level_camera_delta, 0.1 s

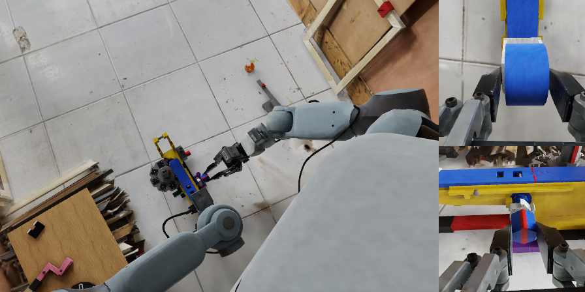R -40 1112 270, -77 45 -45, -52 -3 86, 24. L -28 1062 123, -10 98 15, 86 1 51, 42. Camera 1181, 0 95 32, 100 0 0

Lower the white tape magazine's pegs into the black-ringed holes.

R500500500500500500476 L499503499500500500458
